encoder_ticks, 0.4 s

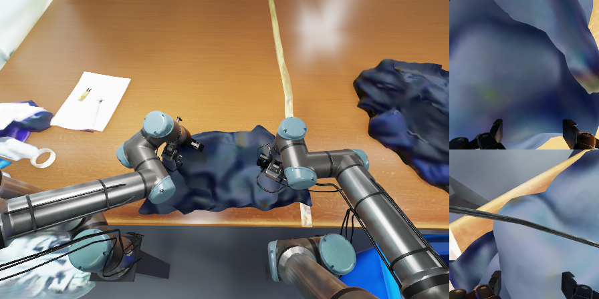R joints 96 -112 133 -110 -90 35, 287 -216 168, 0 0 -100, 49 87 0, 74. L joints 35 -99 130 -142 -79 -26, 411 107 193, 36 -19 -91, 45 89 0, 75. Camera -100 -21 1004, 51 -1 -86, 1 -100 1
3141,769,3560,796,1024,2448,74,2446,916,3527,431,1147,1750,75

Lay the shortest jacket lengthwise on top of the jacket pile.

3141,748,3513,863,1024,2448,75,2446,885,3488,500,1147,1751,75
